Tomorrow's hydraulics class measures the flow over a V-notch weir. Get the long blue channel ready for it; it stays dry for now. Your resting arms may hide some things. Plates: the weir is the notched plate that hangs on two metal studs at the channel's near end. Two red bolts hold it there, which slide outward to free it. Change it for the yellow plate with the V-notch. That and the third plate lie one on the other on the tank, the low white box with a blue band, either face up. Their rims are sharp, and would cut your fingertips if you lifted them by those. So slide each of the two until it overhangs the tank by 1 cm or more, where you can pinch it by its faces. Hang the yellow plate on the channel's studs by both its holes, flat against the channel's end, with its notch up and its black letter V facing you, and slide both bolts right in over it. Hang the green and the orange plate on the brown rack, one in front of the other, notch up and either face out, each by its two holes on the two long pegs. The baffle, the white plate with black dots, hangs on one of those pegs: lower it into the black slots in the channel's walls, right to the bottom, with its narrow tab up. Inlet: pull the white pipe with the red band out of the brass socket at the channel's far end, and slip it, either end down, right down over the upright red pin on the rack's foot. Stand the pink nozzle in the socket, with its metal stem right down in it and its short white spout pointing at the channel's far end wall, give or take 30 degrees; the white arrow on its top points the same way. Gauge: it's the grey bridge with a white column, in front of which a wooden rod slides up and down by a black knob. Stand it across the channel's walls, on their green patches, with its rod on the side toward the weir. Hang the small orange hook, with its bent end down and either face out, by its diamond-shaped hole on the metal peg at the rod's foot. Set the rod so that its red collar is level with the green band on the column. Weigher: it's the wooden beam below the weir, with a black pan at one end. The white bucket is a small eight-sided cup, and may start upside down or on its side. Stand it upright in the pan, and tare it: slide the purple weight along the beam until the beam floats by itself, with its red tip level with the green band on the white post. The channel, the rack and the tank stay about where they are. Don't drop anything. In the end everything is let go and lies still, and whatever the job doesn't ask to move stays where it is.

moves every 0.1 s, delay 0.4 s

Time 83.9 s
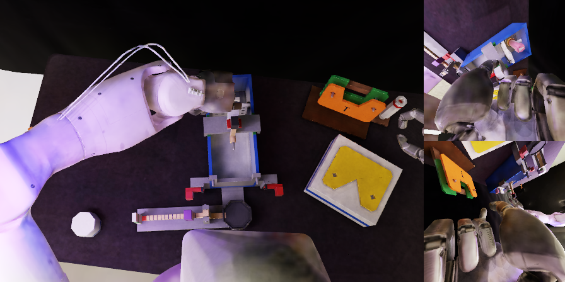C574 R601694308449579533479526406012e633660192 L499710333495594535593492536026e425630266

L440515511501489501500
L440517497501493504500
L441519487500497505500
L441519484500497505500
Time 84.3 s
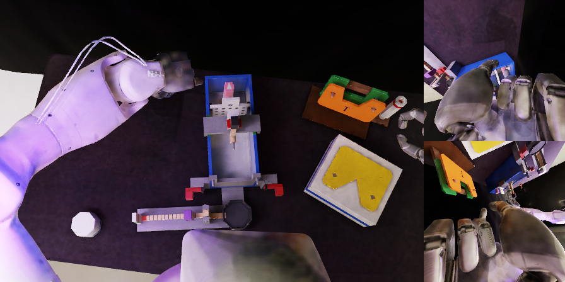C574 R601694308449579533479526406012e633660192 L476714346488593534583491555026e418634263

L442519483500497505500
L442518483500498505500
L441519482500498505500e485501483
L442519482499498505500e488501485
